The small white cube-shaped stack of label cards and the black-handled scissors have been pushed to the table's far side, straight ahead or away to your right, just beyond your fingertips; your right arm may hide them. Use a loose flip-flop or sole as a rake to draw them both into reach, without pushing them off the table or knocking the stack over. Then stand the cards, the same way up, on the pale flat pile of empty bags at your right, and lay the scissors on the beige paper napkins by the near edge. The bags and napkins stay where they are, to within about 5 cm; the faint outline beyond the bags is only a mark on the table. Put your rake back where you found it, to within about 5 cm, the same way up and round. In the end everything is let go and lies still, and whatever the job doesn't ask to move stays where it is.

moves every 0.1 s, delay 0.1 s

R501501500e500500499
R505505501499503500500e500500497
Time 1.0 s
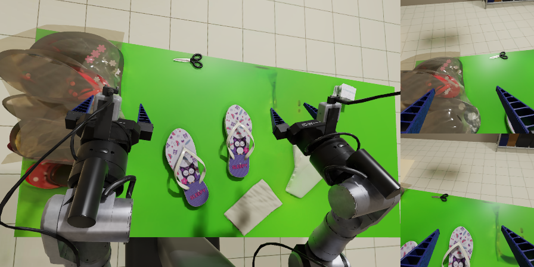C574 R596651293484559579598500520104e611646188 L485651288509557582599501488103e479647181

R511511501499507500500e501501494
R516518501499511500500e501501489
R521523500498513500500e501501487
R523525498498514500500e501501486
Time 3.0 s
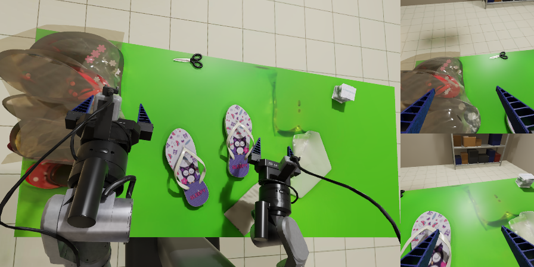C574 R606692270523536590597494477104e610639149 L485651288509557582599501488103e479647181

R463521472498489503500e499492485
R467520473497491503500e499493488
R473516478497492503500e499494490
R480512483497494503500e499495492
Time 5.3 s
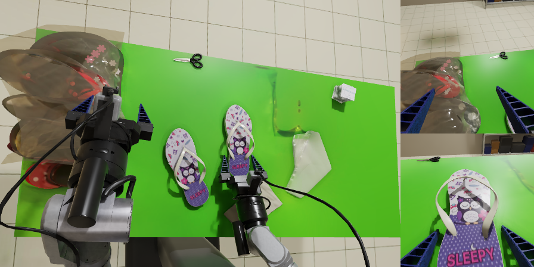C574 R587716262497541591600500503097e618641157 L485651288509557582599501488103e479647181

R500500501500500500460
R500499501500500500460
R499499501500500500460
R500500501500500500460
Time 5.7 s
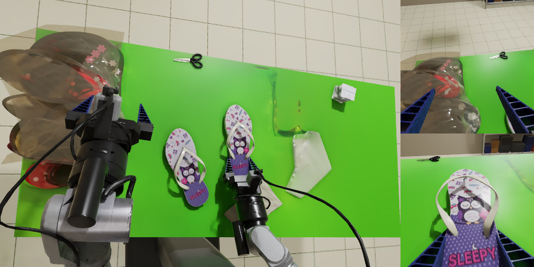C574 R587716262497541591600500503071e618641157 L485651288509557582599501488103e479647181

R500495502499499500460
R499489504
R499479508496497500490
R498472512493495499490
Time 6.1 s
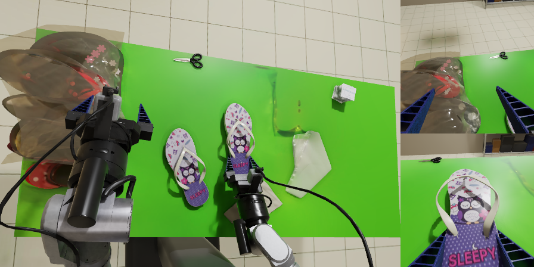C574 R586714263496543590600500505071e620640157 L485651288509557582599501488103e479647181

R495462522493495500490e539494527
R491470518494495500490e535496532
R485467522491493499490
R482465529483494498490
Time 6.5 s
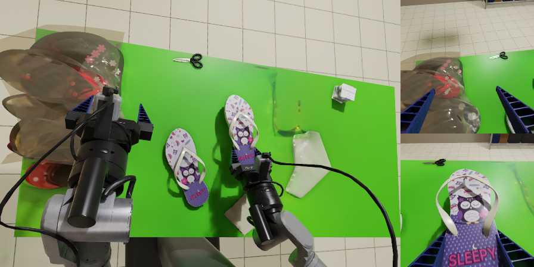C574 R585704269491555583599500511071e630638166 L485651288509557582599501488103e479647181

R476454545482493497490
R474454546481493496490
R477454548482494495490
R481462543484495495490
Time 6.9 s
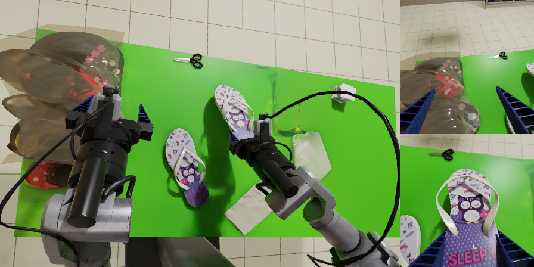C574 R577690283487578561598500520071e634635199 L485651288509557582599501488103e479647181

R485468537487497496490
R491479525490498497490
R494485518494499498490
R498495507497500499490
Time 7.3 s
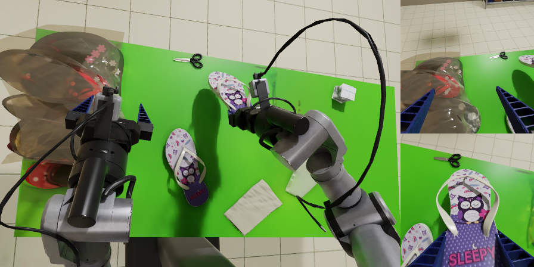C574 R572679295489589545597500525071e624627222 L485651288509557582599501488103e479647181

R498498503
hold
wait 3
R496500505
R492501511
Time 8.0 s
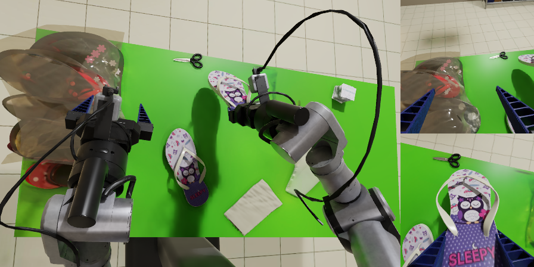C574 R571678297489589543597500524071e621625226 L485651288509557582599501488103e479647181

R483503524
R477505533
R472507540
R470510544
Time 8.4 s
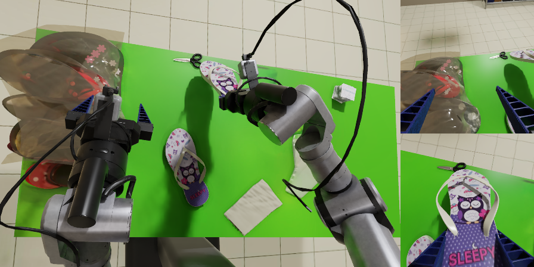C574 R564680308488589543597500525071e612622231 L485651288509557582599501488103e479647181

R476513537
R483516529
R493518515
R498515505498501499490
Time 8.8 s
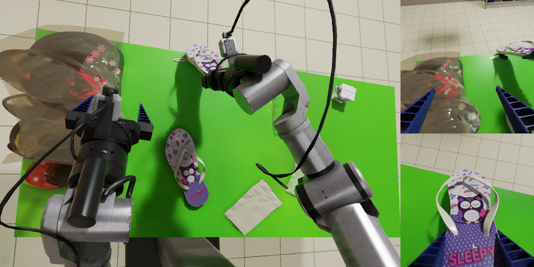C574 R554686321489589544597500525071e595613239 L485651288509557582599501488103e479647181

R502509498497501499490e493490504
R502502495496500499490
R505496492495499498490
R505493487493500498490
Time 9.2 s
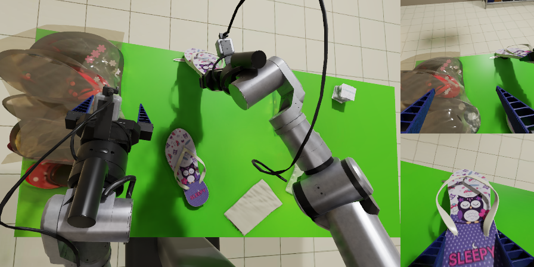C574 R554689320490591539597500525071e592610240 L485651288509557582599501488103e479647181

R506491483491500497490
R506490481491500497490
R507490479491501497490
R507491476491501498490
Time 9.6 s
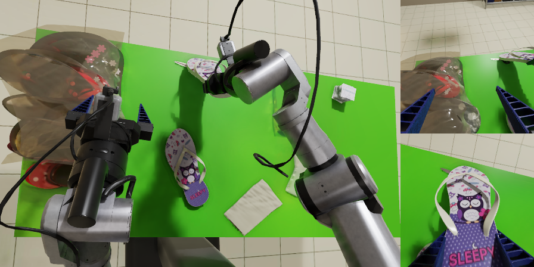C574 R556685312493596527597500525071e592608242 L485651288509557582599501488103e479647181

R507493475493500498490
R508496474495500499490
R508500472e528512496
R508502472e530512495
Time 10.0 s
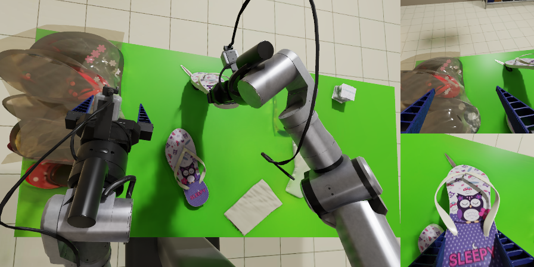C574 R559682302495598518597501524071e598610241 L485651288509557582599501488103e479647181

R509503472
R507503471
R506502475
R506502478
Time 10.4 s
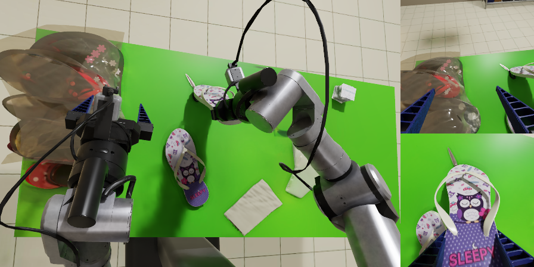C574 R562683291495598517597501524071e609615237 L485651288509557582599501488103e479647181

R505502484
R504502489e511496501
R503501495e507493503
R502500499
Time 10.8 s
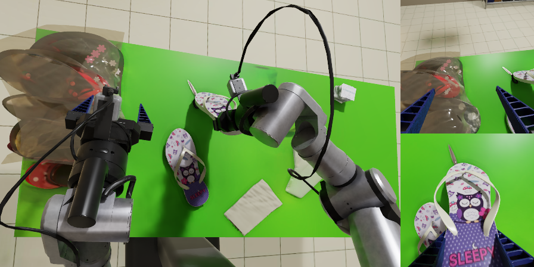C574 R563683285495598517597501524071e614617235 L485651288509557582599501488103e479647181

hold
hold
R500494500501500500490
R501489501503500500490
R510484502506502501490
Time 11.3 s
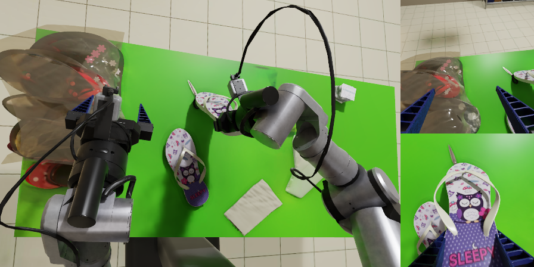C574 R563682285495598518597500524071e616616235 L485651288509557582599501488103e479647181

R520481502508503502490
R537487502508506502490e544492489
R548493503508508502490e551491483
R558500502508509501490
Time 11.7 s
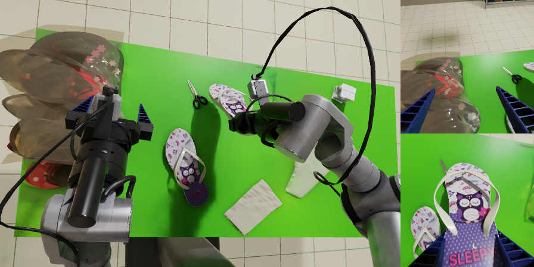C574 R574676286495595529598500518071e628614231 L485651288509557582599501488103e479647181

R560504502508511501490
R563505503508511501490
R562505502508511501490
R564505502507512500490
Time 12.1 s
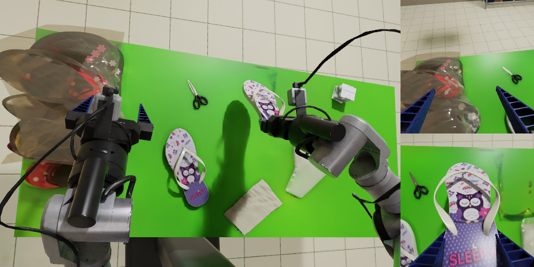C574 R600677287499591541600500502071e647612218 L485651288509557582599501488103e479647181

R564506502507511500490
R565505503508511499490
R565506502507511499490
R557505502506510499490
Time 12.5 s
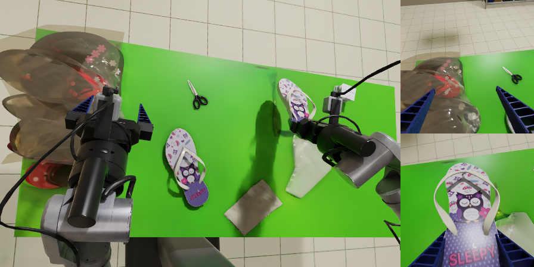C574 R626679288507586551599500487071e659607204 L485651288509557582599501488103e479647181

R553504502506510498490
R536503501504507499490e506499483
R525503499502504499490
R511501500
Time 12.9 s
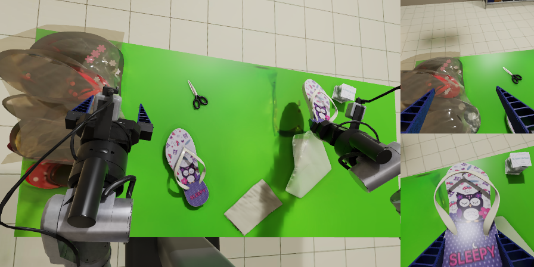C574 R644680288514582556597500475071e663604196 L485651288509557582599501488103e479647181

R505500500
R502499501
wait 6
R506501501
R512501503
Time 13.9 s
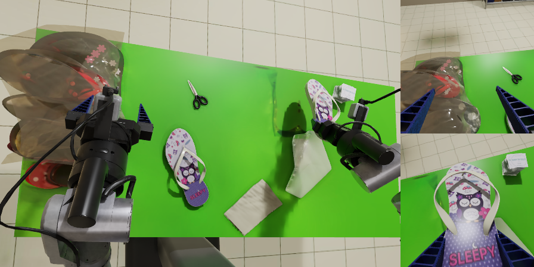C574 R646680288515581556597500475071e664604195 L485651288509557582599501488103e479647181

R527501506
R537501509
R551501511
R556502513
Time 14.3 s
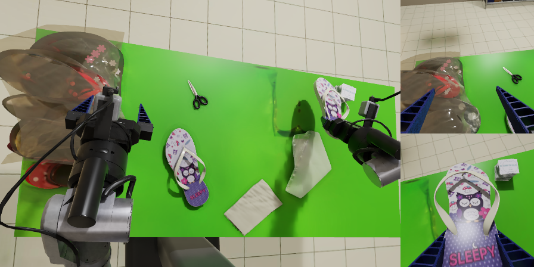C574 R658681291514582556597500476071e665601194 L485651288509557582599501488103e479647181

R561501514
R560500516
R556503514
R551505514
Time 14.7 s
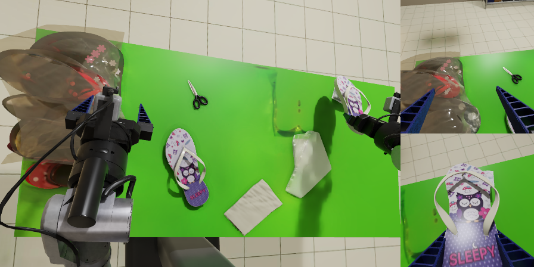C574 R682681296515582556597499476071e664599198 L485651288509557582599501488103e479647181

R538512512
R528515510500502501490
R513516504497502502490
R505512499496502502490
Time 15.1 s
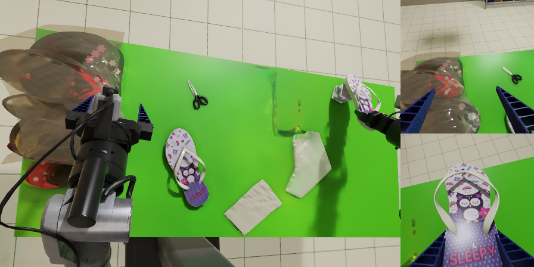C574 R697686299515582555597499475071e659603207 L485651288509557582599501488103e479647181

R498503494494501502490
R495498488491500502490
R494493484489500503490
R493492481488500503490
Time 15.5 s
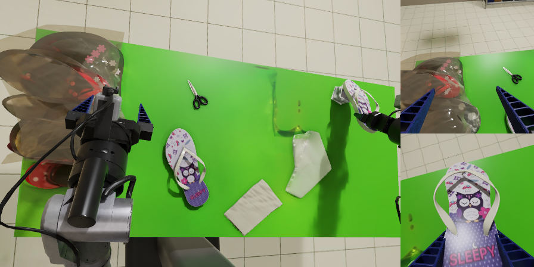C574 R696687296513588546597500474071e657602212 L485651288509557582599501488103e479647181

R494491478487500503490
R493491476487500503490
R493491475487500503490
R492492474487500503490
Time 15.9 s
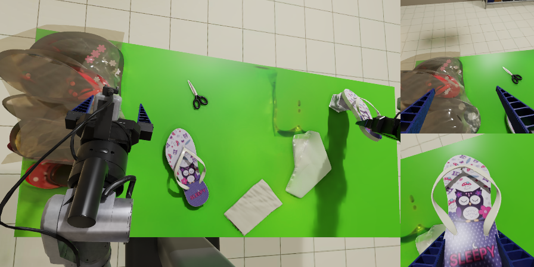C574 R694683287508595529597500474071e658598214 L485651288509557582599501488103e479647181

R492492474488500503490
R493493473489500503490
R493495477492500502490
R494496480494500501490
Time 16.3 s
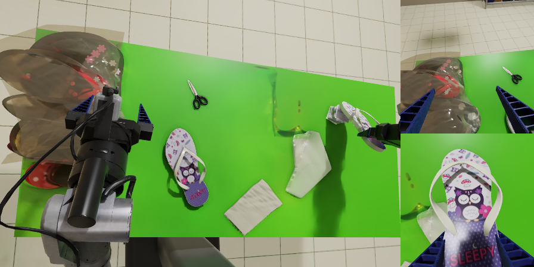C574 R691680276504599514597500474071e658595215 L485651288509557582599501488103e479647181

R496499485495499501490
R496500490497500501490
R497500495
R498501497
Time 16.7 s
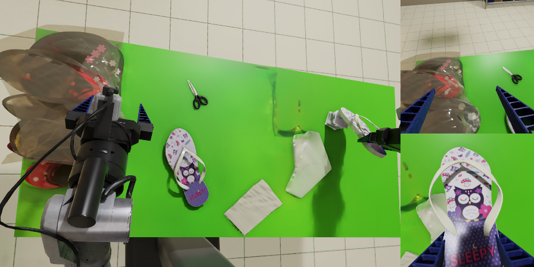C574 R689679271503600509597500474071e660594212 L485651288509557582599501488103e479647181

R498501498
R498500498
R499500499
hold
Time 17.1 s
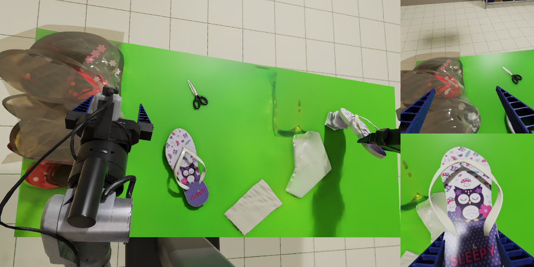C574 R689679271503600509597500474071e660594212 L485651288509557582599501488103e479647181

hold
hold
hold
R499500498
R498500495
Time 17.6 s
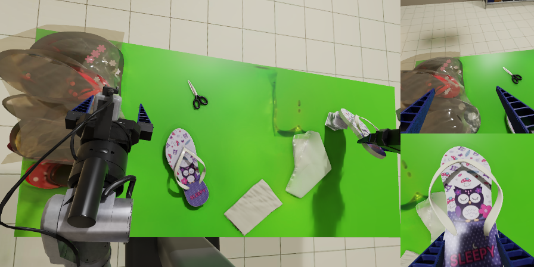C574 R689679270503600508597500474071e661594211 L485651288509557582599501488103e479647181

R498501489
R498501485
R498501482
R497501482
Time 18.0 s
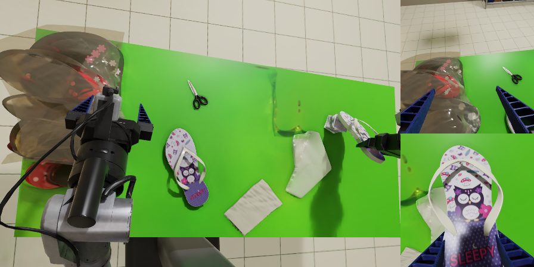C574 R687679266502600509597500474071e663592206 L485651288509557582599501488103e479647181

R498501487
R499501491
R500500496
hold
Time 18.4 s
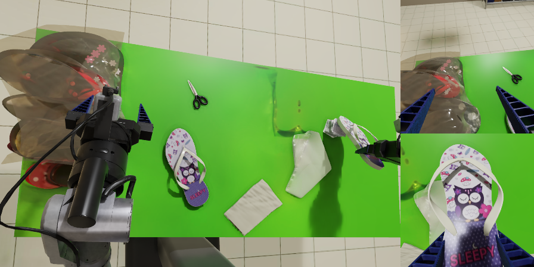C574 R686679262502600508597500474071e666590201 L485651288509557582599501488103e479647181

hold
hold
R501495501501500500490
R501490503503500499490
R494486505506499498490
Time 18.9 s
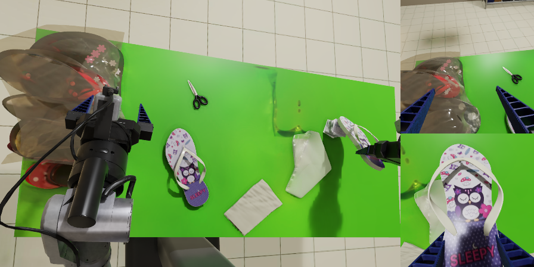C574 R686678262503600509597500474071e667589199 L485651288509557582599501488103e479647181

R487486504508498498490
R472494501510497498490
R461502499511497498490
R450513495510495498490
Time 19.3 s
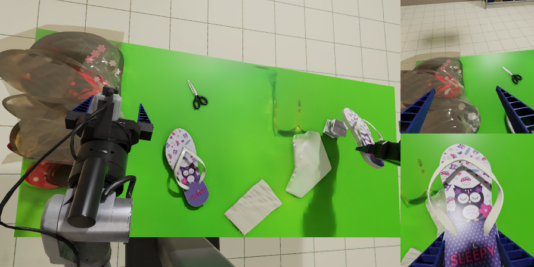C574 R679674264506597523597500475071e669581192 L485651288509557582599501488103e479647181

R445519494510494497490
R439522492510494498490
R438522492511494499490
R438522492510494500490
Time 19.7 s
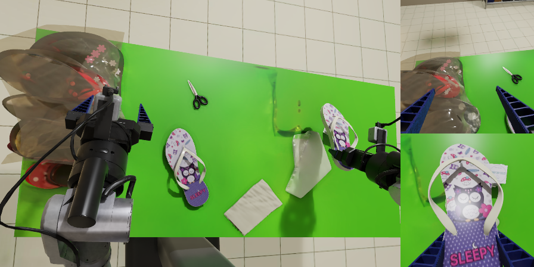C574 R658681264510591539598498480071e670582186 L485651288509557582599501488103e479647181

R439522492509495500490e492556484
R440521494509495500490e485561486
R439520495508495500490
R440520495507496500490
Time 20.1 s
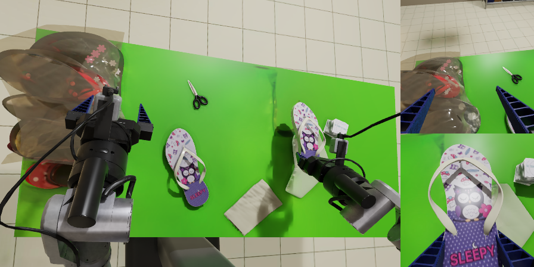C574 R634690262508585552599498487071e665603181 L485651288509557582599501488103e479647181

R439520495507496501490
R440521495506495501490
R441521494505496500490
R445522495505496500490
